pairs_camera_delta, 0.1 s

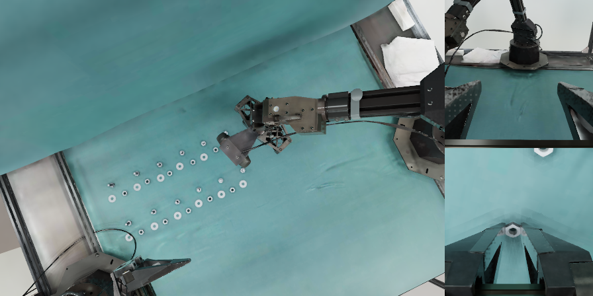R 99 -48 757, 1 10 99, -69 -72 8, 11. L -45 209 434, 89 -45 2, 45 89 -10, 62. Camera 760, 0 -11 -99

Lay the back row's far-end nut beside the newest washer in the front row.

R: position x=+0 y=-1 z=-10 rotation rx=+0.0 ry=-0.2 rz=-0.1 grip=-11 | L: position x=+0 y=+0 z=+0 rotation rx=+0.2 ry=+0.0 rz=+0.0
